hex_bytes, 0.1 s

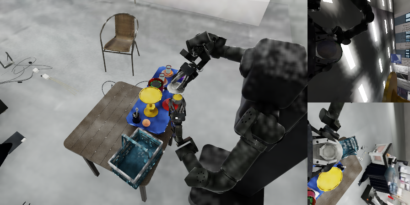R 116 678 716, -66 65 -38, -50 -1 86, 44. L 126 768 693, -1 -65 76, -100 0 -2, 52. Camera 1192, 0 75 66, 100 0 0

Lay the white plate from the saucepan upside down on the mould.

7EB7AF8208158007ECFFF800800800800800800E69
